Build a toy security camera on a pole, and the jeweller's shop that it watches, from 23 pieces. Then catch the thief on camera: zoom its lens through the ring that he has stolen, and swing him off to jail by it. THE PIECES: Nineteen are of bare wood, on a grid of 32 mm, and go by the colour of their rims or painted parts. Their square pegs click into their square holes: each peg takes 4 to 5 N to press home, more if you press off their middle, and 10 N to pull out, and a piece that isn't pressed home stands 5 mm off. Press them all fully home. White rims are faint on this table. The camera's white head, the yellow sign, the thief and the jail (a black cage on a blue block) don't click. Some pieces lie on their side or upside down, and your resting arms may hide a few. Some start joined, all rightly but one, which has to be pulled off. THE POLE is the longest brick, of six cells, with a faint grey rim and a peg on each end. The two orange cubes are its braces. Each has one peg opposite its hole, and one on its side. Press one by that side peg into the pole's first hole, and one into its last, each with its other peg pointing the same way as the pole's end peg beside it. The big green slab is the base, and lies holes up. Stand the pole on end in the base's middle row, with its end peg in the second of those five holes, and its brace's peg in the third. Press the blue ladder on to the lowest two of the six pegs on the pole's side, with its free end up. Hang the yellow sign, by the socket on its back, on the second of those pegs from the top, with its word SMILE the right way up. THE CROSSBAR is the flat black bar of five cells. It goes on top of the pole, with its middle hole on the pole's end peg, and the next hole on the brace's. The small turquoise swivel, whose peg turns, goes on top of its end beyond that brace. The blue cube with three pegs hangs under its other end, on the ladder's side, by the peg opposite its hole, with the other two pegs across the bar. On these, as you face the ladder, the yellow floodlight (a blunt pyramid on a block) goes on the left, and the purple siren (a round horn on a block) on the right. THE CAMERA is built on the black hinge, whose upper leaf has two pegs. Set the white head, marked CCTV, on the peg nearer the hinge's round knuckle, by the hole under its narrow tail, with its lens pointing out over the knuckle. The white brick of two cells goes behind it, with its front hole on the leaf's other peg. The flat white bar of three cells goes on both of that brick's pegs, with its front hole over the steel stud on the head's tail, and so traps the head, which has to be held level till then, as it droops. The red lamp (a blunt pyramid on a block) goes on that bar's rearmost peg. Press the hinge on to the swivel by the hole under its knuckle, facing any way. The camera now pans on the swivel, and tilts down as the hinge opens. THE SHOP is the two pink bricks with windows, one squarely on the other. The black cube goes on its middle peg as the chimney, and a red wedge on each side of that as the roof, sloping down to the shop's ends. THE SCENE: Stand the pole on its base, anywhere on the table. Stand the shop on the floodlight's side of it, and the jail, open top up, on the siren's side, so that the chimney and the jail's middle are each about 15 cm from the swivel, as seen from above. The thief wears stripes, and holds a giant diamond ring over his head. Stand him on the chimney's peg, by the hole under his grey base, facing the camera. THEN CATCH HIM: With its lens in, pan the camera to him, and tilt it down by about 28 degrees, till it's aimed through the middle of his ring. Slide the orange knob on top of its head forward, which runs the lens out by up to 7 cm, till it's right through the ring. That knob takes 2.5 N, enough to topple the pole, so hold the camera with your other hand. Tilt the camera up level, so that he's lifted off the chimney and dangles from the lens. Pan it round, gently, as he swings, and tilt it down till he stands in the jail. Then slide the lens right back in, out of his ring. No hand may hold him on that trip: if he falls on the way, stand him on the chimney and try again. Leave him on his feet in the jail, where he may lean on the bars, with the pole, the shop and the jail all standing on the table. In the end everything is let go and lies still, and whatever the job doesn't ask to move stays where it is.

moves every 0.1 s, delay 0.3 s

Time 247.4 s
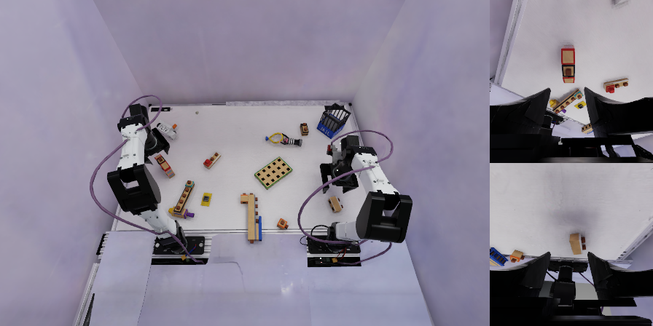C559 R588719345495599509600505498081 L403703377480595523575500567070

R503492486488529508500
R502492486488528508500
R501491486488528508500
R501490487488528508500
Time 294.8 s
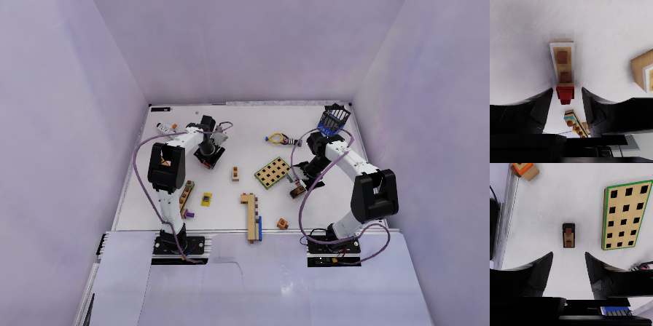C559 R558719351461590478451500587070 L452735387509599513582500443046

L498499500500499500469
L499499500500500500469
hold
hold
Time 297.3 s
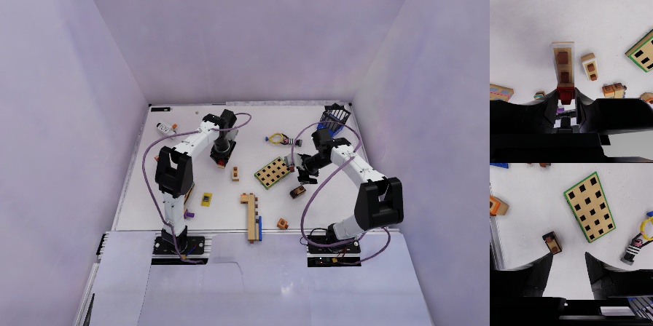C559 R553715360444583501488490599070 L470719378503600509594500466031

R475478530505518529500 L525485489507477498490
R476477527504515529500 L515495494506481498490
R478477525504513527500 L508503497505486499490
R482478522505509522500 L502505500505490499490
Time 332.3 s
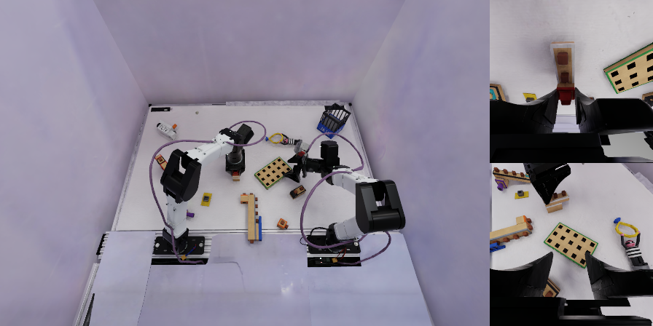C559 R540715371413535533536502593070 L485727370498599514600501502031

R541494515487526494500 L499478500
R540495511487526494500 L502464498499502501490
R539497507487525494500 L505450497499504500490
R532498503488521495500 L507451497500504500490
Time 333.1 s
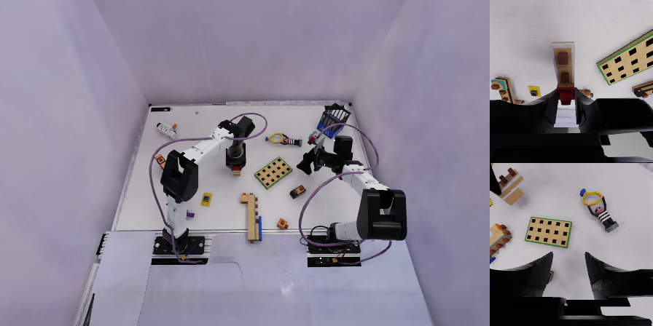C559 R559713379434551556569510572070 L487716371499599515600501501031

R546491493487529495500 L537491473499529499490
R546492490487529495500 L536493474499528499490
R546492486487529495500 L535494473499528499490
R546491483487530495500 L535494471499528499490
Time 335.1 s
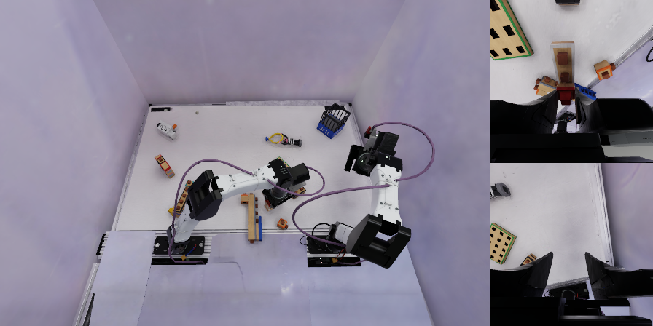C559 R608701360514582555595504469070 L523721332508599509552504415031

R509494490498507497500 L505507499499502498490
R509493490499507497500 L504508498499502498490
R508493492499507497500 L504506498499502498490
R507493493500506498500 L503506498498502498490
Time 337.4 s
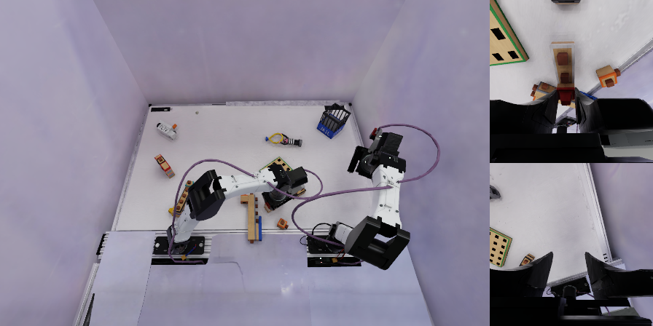C559 R611699357520584551592502461070 L523727332509599509552504414031

R503496498500503498500 L504505498499502498490
R503496498 L504505498499502498490
R503496498 L504505498499502498490
R503496498 L504505498498502498490
R503496498 L504505498498502498490
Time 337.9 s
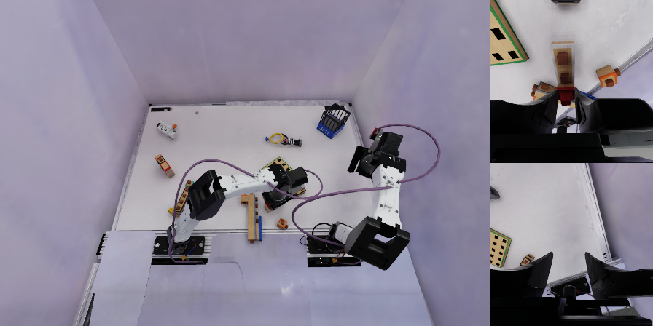C559 R611699356521583551592501461070 L523727332509599509552504414031

R502497498 L504505498498502498490
R502497498 L504505498499502498490
R502498498 L504505498499502498490
R502498498 L504505498499502498490
R501498498 L504505498499502498540
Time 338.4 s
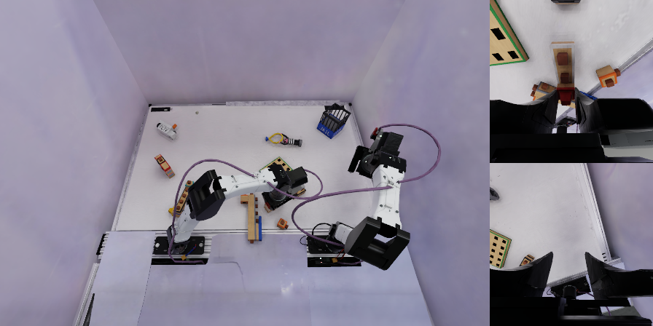C559 R611699356522583551592501460070 L523727332509599509552504414031

R501498498 L504505498498502498540
R501498498 L504505498498502498537
R502498498 L504501498498502498500
R501498498 L503501498
R501498498 L502501497
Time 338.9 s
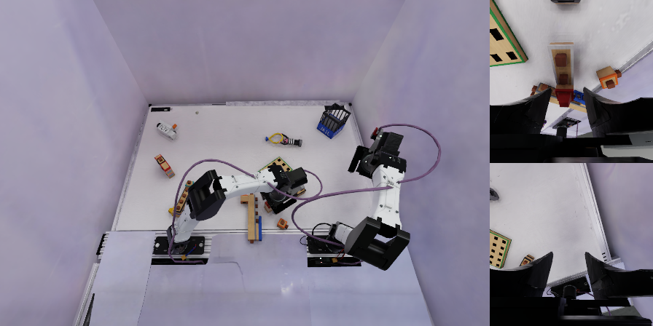C559 R611699356522583551592501460070 L523728332509599509552503414068

R501498499 L502501497498502499500
R502498499 L500496496498502500500
R502498499 L498491496497502501500
R502498499 L496485495497502502500
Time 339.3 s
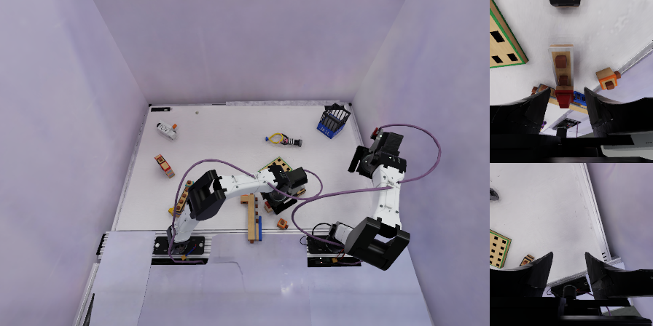C559 R611699356522583551592501460070 L523728332510599510552503414070

R501498499 L494479494497502503500
R501498499 L497473495497502501500
R501498499 L499470496498502500500
R501498499 L498467496
R501498499 L497464496
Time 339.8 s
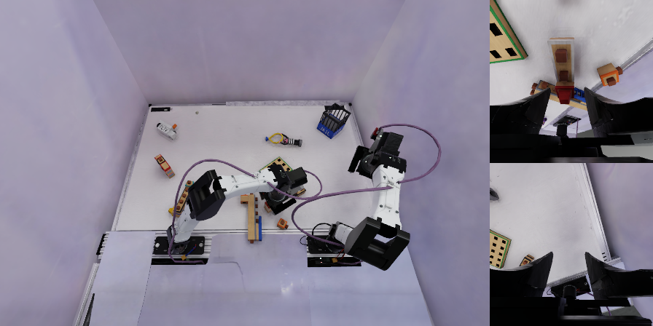C559 R611699356522583551591500459070 L522726331507599509552504414070

R501498499 L497458503500500499500
L496452509502498498500
L498458523504493495511
L498470535506488493511
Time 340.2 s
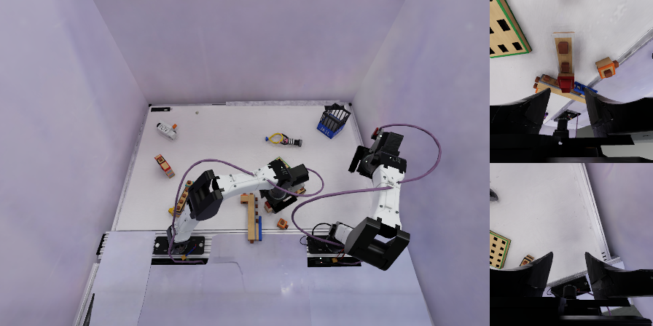C559 R612698356523583550591500459070 L521721331505600508552504414070

L495480541506486494508
L492484547507483494500
L493484549508482493500
L496487542508484493500
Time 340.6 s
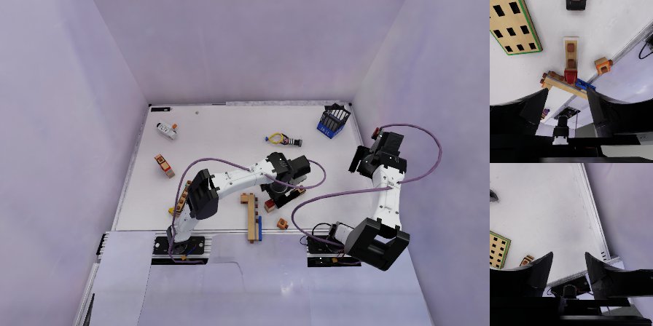C559 R612698356523583551591500458070 L522713336508599511555504417080

L493488544508483494500
L491489547508482494500
L492489543507483494500
L489490546508482494500
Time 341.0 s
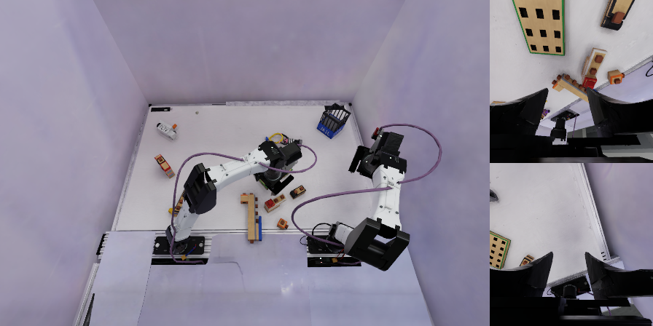C559 R612698356523583550591500458070 L518712348508598517568507427080

L487491547508481495500
L488492542507483495500
L485493544507482495500
L482492546508482495500
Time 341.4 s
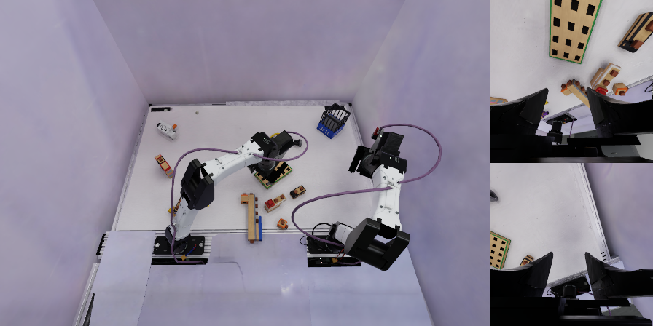C559 R612698356523583550591500458070 L513711359507597523579508440080

L484492543508483496500
L481492544508482496500
L479493545508482496500
L480492542508483496500
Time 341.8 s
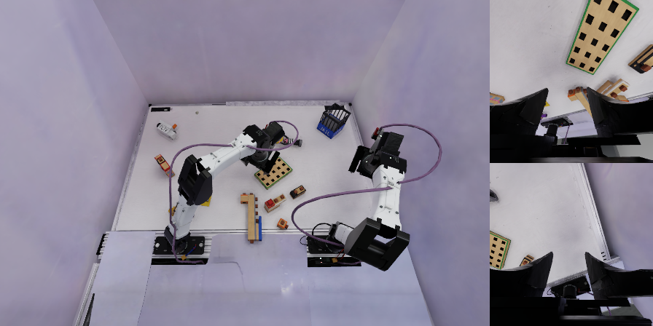C559 R612698356523583550591500458070 L507712370504596527588509454080

L477491544509482496500
L475490544510482496500
L477490541509483496500
L474490542509483497500
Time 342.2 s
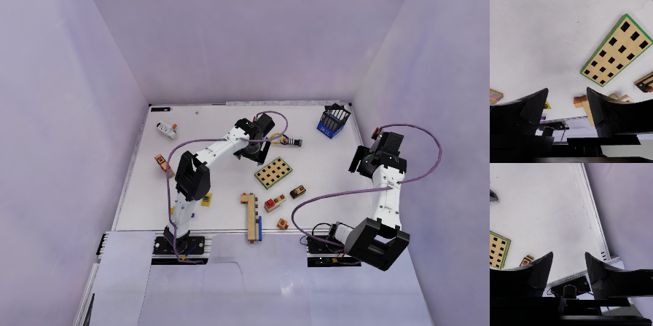C559 R612698356523583550591500458070 L500712380500595532595510469080

L470491542509482497500
L472491540509483497500
L469490539510482497500
L467490539510482498500
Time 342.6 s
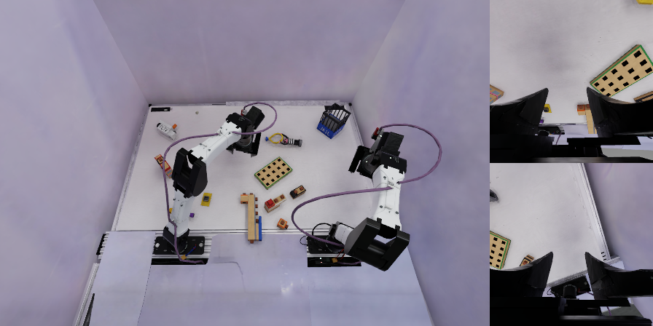C559 R612698356523583550591500458070 L492712389496593536598510485080

L469490537510483498500
L465490537510482498500
L463490538510482498500
L464488536510482498500
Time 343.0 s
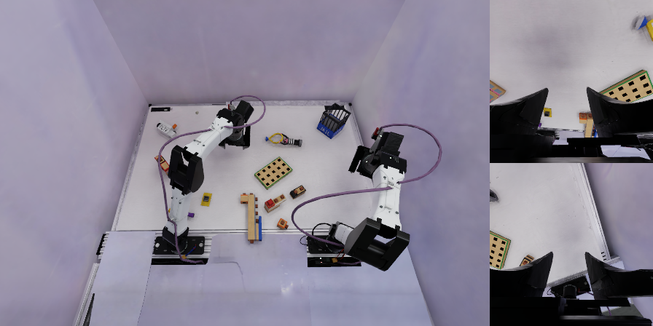C559 R612698356523583550591500458070 L482712398491592539600509501080

L461488536511482498500
L460488535511482498500
L461488533511483499500
L458488531511482499500
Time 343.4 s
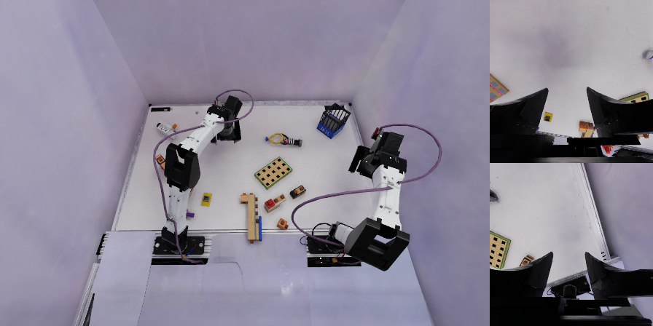C559 R612698356523583550591500458070 L473712404486590541598508516080

L456489531511482500500
L458488529511482500500
L455489528510482500500
L453489527510482500500
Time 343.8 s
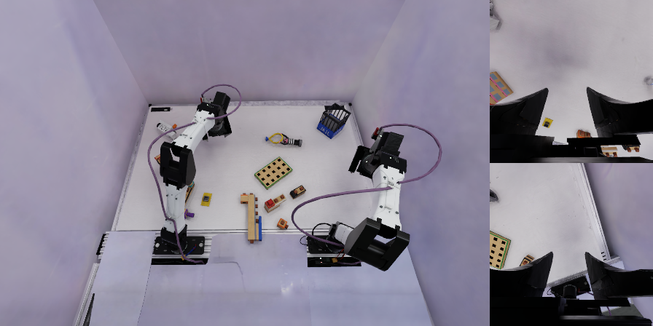C559 R612698356523583550591500458070 L460712412479588543594506534080

L455488526511483500500
L452487524511482500500
L451486522511482500500
L454487520510483500500
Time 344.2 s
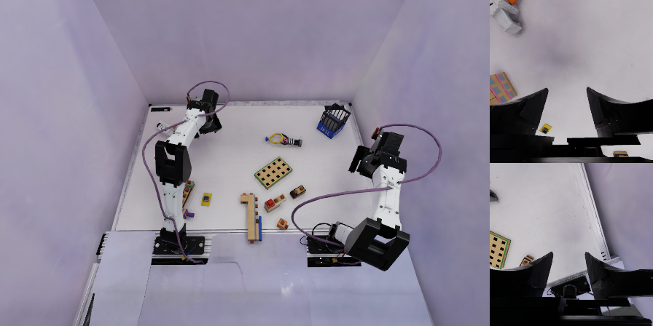C559 R612698356523583550591500458070 L447712417472586543587505548080

L452488518510483500500
L450488518510482500500
L457488516509485501500
L455488515510484501500
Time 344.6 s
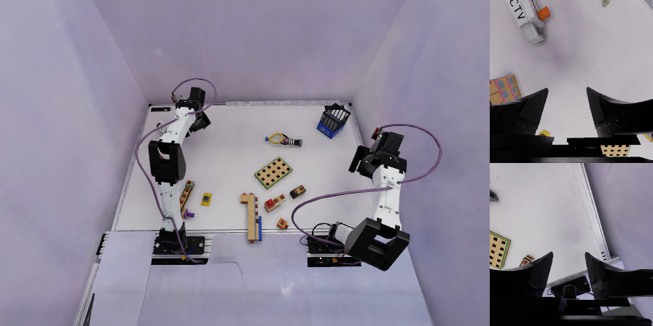C559 R612698356523583550591500458070 L434712420465584542579502562080

L453488514510484502500
L463488513509487502500
L462493513509487502500
L463497514508488502500
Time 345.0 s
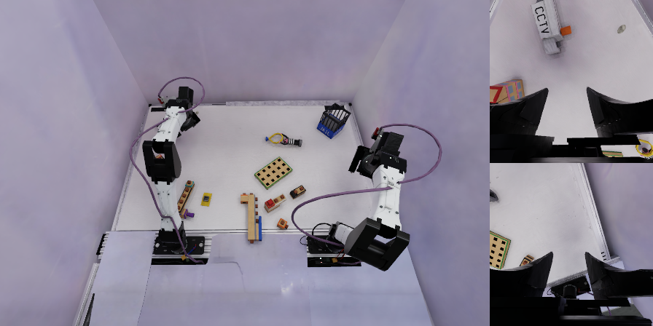C559 R612698356523583550591500458070 L422712422460582540569499572080

L470496514508491502500
L474502513507492502500
L478505513506494502500
L482507512506495502500
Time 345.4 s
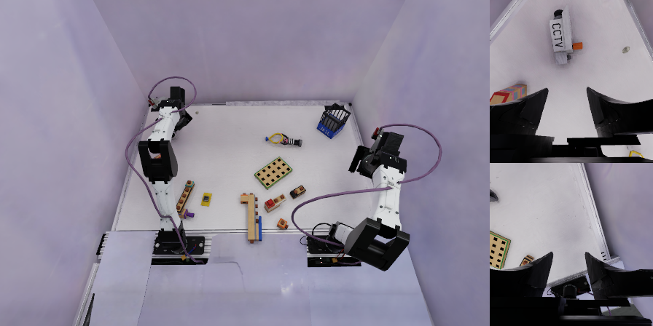C559 R612698356523583550591500458070 L413713423455581539561496579080

L484511509504496502500
L485512506502497502500
L486510506502497502500
L487508507503497502500
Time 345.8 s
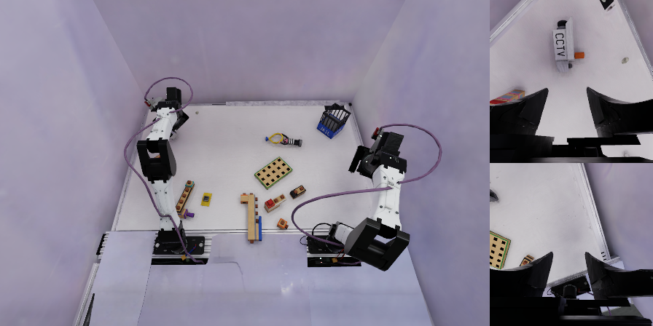C559 R612698356523583550591500458070 L409715426454579540558493581080

L488505505503497502500
L488505505502497502500
L487505505502497502500
L487506505502497502500
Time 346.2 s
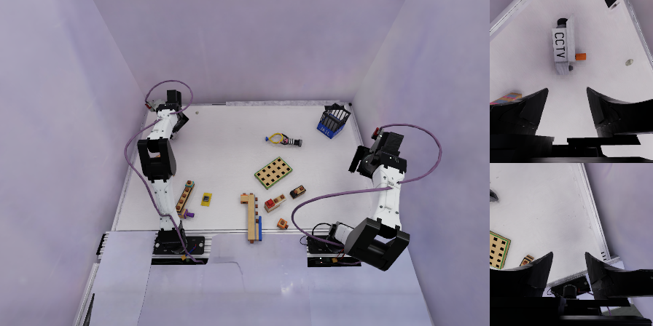C559 R612698356523583550591500458070 L408718426453579540558493581080

L487503504502497502500
L487501503502498502500
L488499502502498502500
L489499502502498502500
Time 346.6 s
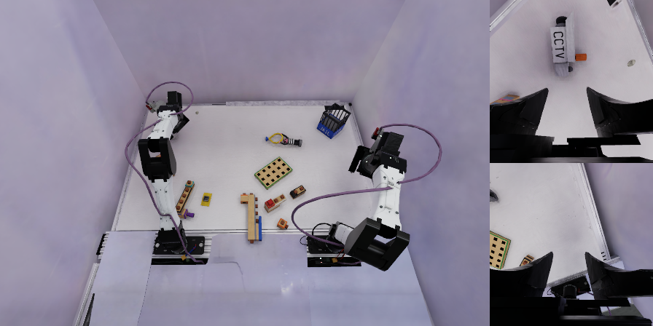C559 R612698356523583550591500458070 L408720427453579540557493582080

L489498502502498502500
L489497503502498502500
L489496503502498502500
L489496502502498502500
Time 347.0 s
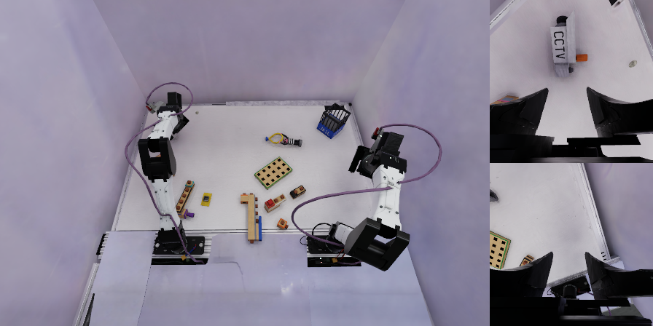C559 R612698356523583550591500458070 L407722427453579540557493582080

L489496502502498502500
L490496502502498502500
L490497502502498502500
L489497502502498502500
L489496502502498502500
L489496502502498502500
L490496502502498502500
L490496502502498502500
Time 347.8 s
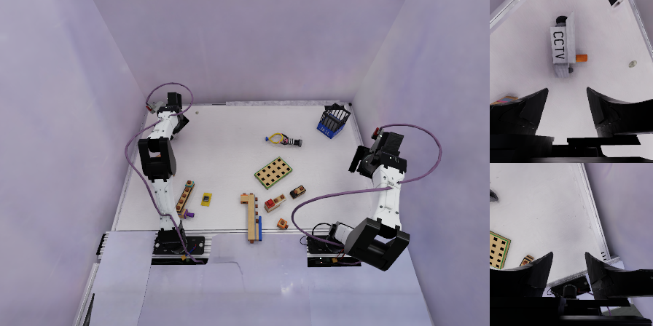C559 R612698356523583550591500458070 L407722427453579540557492582080

L490496502502498502500
L490496502502498502500
L489496501502498502500
L490496501501498502500
L492496501
L495495501
L497495501
L497496501
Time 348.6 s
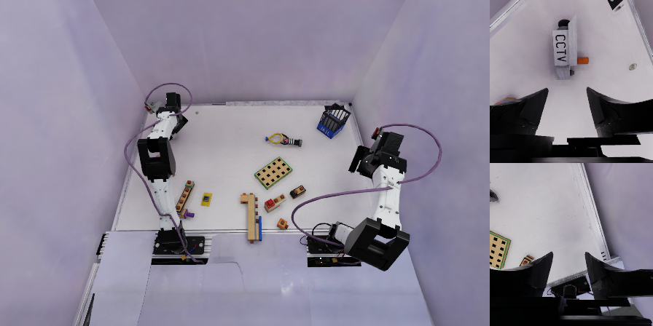C559 R612698356523583550591500458070 L406722427452578540556492582080

L497496502
L493505504502499501500
L489513506
L489514506
L488518507501499502500
L489518507
L491517508
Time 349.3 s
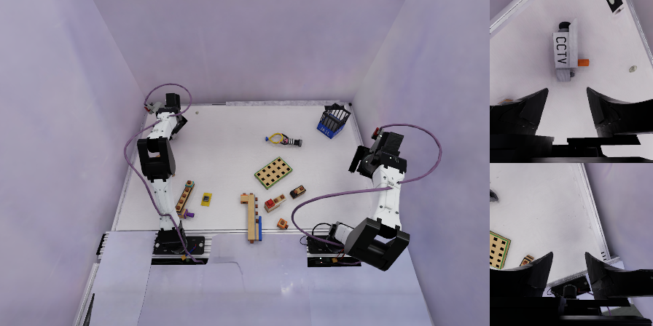C559 R612698356523583550591500458070 L405723428452577541555491583080

L493512506
L492510505
L493508504
L493508504
